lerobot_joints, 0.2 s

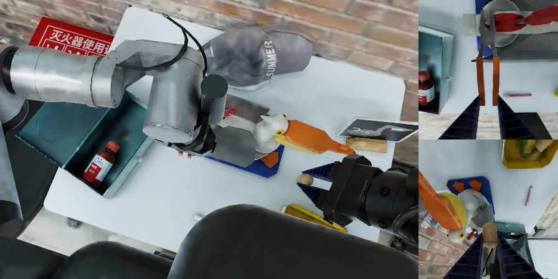R joints -17 -59 10 -139 -78 78 62, 275 -110 210, 16 50 -85, -98 16 -9, 22. L joints -68 57 -62 -122 78 89 10, 276 130 153, -1 -1 -100, -1 -100 1, 29. Camera 128 35 872, 25 8 -97, 29 -96 0
{"right_j1.pos": -17.0, "right_j2.pos": -58.6, "right_j3.pos": 9.6, "right_j4.pos": -138.8, "right_j5.pos": -77.6, "right_j6.pos": 77.8, "right_j7.pos": 62.3, "right_grip.pos": 22, "left_j1.pos": -67.9, "left_j2.pos": 57.4, "left_j3.pos": -62.4, "left_j4.pos": -122.4, "left_j5.pos": 78.5, "left_j6.pos": 89.4, "left_j7.pos": 10.2, "left_grip.pos": 28}

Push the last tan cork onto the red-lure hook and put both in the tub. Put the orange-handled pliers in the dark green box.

{"right_j1.pos": -17.0, "right_j2.pos": -58.6, "right_j3.pos": 9.6, "right_j4.pos": -138.8, "right_j5.pos": -77.6, "right_j6.pos": 77.8, "right_j7.pos": 62.3, "right_grip.pos": 0, "left_j1.pos": -68.1, "left_j2.pos": 57.1, "left_j3.pos": -62.4, "left_j4.pos": -122.2, "left_j5.pos": 78.1, "left_j6.pos": 89.4, "left_j7.pos": 10.1, "left_grip.pos": 54}
